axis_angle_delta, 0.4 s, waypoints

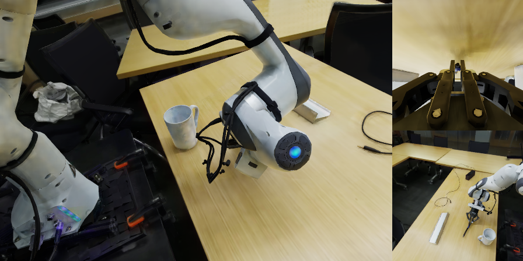R 521 -19 25, 16 78 -60, -98 19 -1, 10. Camera 255 -492 556, 19 72 -66, 90 -40 -18

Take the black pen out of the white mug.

position: -0.1 -0.2 -0.5; rotation: -0.21 0.95 -0.21 1.1; gripper: 0.0
